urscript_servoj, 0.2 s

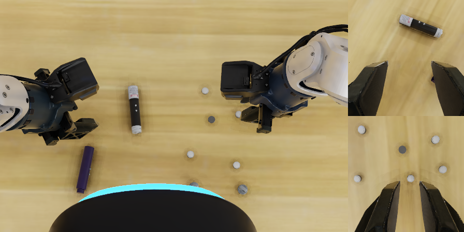R joints -68 -58 97 -3 50 27 34, 263 -97 32, 1 38 -93, 100 -7 -2, 20. L joints -27 55 -38 -26 -35 64 -30, 254 103 52, 26 -47 -85, -88 -48 0, 44. Camera 0 1 842, 30 -1 -95, 1 -100 1
servoj([-1.1942, -1.0208, 1.6890, -0.0502, 0.8708, 0.4692, 0.5915]) # right
rq_move(196) # right
servoj([-0.4730, 0.9579, -0.6638, -0.4539, -0.6101, 1.1254, -0.5188]) # left
rq_move(122) # left

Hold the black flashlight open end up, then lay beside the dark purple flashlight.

servoj([-0.3884, 0.7384, -0.4597, -0.5532, -0.7236, 1.4598, -0.2117]) # left
rq_move(117) # left
